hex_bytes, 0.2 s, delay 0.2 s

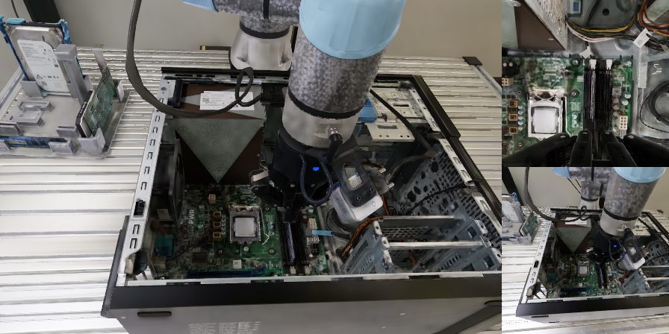R 84 402 261, 0 100 1, 100 0 6, 7. Camera 462, 5 76 65, 100 -7 0

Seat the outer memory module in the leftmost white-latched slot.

86F7026A28007FD7ABD73
